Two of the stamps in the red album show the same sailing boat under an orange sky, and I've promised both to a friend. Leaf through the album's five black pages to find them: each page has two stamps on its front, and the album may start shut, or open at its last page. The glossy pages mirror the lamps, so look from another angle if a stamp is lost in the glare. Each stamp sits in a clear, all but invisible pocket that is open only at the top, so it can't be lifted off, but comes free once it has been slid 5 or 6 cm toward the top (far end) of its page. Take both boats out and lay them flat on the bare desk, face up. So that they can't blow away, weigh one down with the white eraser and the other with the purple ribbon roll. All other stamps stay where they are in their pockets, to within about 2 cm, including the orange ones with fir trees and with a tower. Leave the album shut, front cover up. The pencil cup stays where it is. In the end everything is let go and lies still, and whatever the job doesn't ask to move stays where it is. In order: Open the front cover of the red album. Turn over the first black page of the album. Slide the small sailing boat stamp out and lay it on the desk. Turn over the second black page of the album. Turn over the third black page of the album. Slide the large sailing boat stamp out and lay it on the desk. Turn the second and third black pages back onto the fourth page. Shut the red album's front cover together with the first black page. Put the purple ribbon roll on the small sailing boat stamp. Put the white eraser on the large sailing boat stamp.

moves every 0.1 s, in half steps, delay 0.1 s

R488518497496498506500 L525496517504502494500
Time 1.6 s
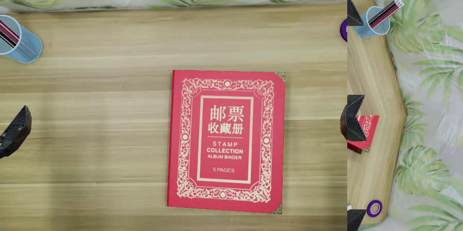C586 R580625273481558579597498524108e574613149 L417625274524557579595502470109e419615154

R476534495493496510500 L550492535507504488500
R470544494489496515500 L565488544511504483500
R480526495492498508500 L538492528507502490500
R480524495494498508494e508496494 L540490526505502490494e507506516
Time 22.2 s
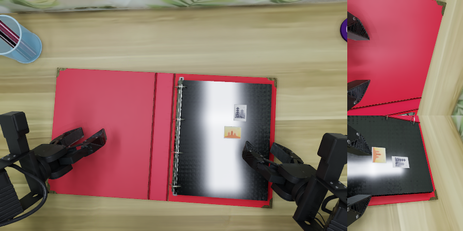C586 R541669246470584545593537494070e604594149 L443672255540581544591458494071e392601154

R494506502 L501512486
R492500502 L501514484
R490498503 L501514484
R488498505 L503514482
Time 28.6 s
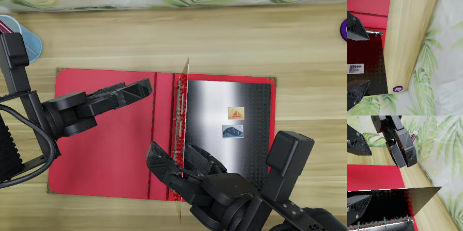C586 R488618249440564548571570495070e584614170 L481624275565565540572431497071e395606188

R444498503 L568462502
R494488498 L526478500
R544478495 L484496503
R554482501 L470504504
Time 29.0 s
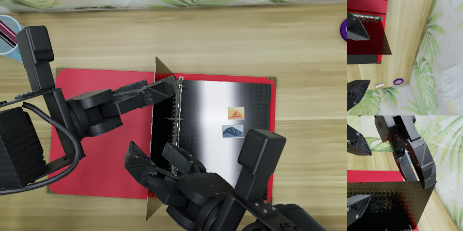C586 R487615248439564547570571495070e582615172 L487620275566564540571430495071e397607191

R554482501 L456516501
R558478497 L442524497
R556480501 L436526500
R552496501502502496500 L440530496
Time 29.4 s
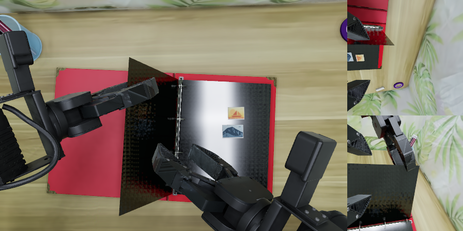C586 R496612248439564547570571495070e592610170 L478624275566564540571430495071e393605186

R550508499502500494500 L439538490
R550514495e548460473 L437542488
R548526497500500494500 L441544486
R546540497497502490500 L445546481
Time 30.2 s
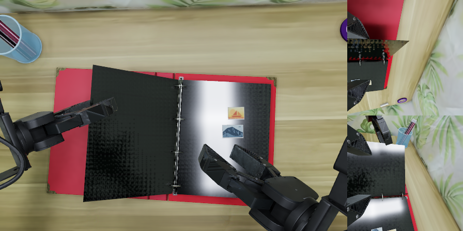C586 R515623247446569547577563496070e604597158 L457644267566564540571430495071e389602171

R530530498498502494500e494496474 L473534488
R526528498500502496500 L477534487
R534536498500500494500 L473546484
R544546495498502492500 L465560478
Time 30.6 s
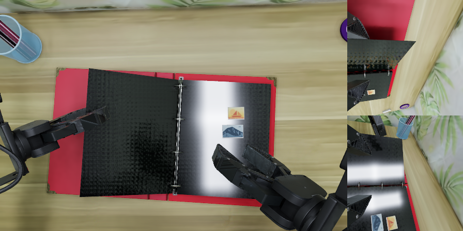C586 R521629247449572547580560496070e605595154 L451654264566564540571430495071e391603166

R530528498498502494500 L477534487
R532530496498500494500 L485538487
R540540498500500492500 L487552487
R544546497497502490500e497492478 L489558483
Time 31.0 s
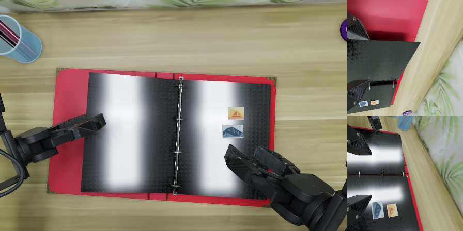C586 R528636246453574547583556495070e606592149 L448663261565564540571430495071e391603163

R540550494498500492500 L483534485
R540556494500500492500 L473518488
R534548492498502492500 L474508494
R521550489498502494500 L482502495503498514500
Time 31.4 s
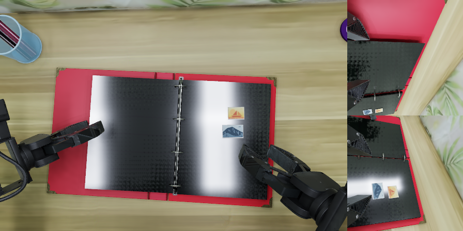C586 R535646245457577547586551495070e604591146 L444668258564566540573431496071e391602160

R517558489500500496500 L488496493503500524500
R511556485496500496500 L496490492503500520500
R511546487 L496490494503500518500
R508538492498500498500 L496492494503500516500
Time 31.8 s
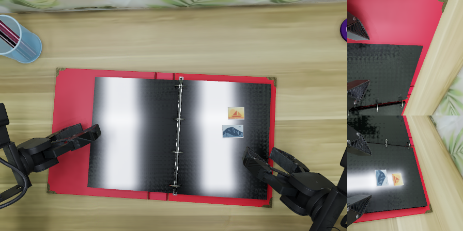C586 R537655244459578547587549495070e603591143 L442668257555573540581442496071e391601158

R508534492500500496500 L498490496503500512500
R506528492 L498494496503500510500
R504522492 L500494498502500508500
R504520494 L500494500502500508500
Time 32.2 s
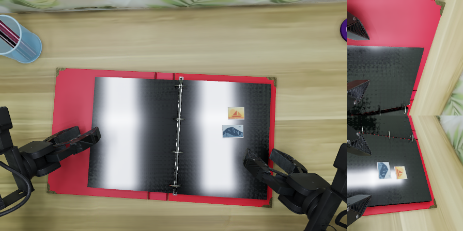C586 R539661243460579547588547495070e602591142 L441668255548578541586449495071e392601156

R502516496498502498500 L500494500
R502510498 L500494500500502502500
L496494498501500510500
L492492498503500518500
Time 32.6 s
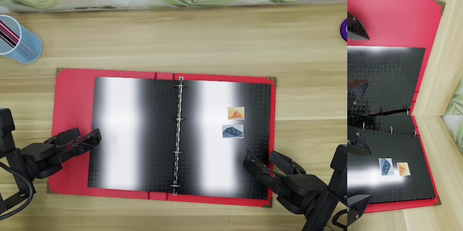C586 R539662242461580546589546494070e601591142 L440668254543581541589455495071e392601155

L500490492503502520500
L500494492503500516500
L504494498502500506500
L502496502
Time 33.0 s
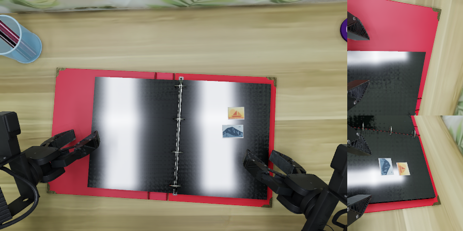C586 R539662242461580546588546494070e601591142 L440667253536584542593463495071e393601154

L502494504
L502494504
L502496504
L500496504
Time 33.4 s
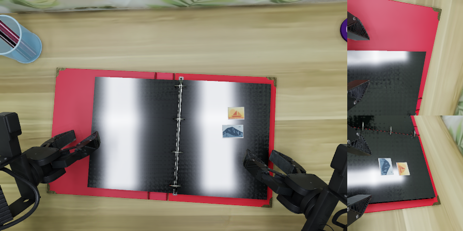C586 R539662242461580546588546494070e601593143 L440667253536583542593463495071e393601154

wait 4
R491506519499500490486
R484512537499500478486
R469508550501498478475
R467506552501498478482
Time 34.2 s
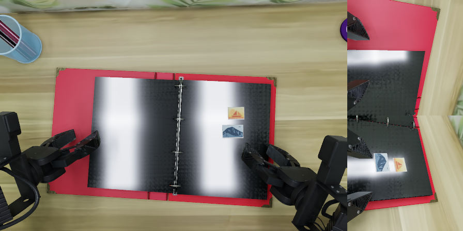C586 R538665249475586545595532492050e597600152 L440667253536583542593463495071e393601154

R469508550499498476474
R467508552501496476481
R467506552501496478474
R471506546501498480481
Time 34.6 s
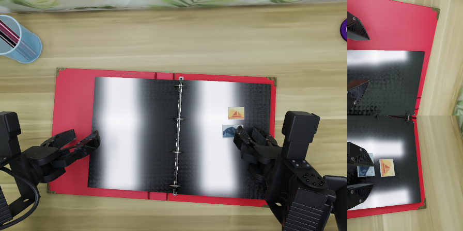C586 R534668257489589544599516493026e591609164 L440667253536583542593463495071e393601154

R478504533499498488488
R481504525499498490482
R487504523499500488485
R485504521499500488491
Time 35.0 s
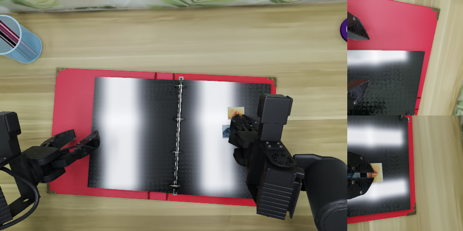C586 R531669263499590544600505493000e584615174 L440667253536583542593463495071e393601154

R489504519500498492500
R491502515500498494500
R495502510e478508507
R494506504e484506499
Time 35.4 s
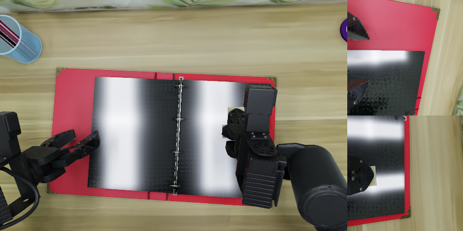C586 R529669265502590543600501494000e580616177 L440667253536583542593463495071e393601154

R500512500
R502512498
R500510496
R500508496
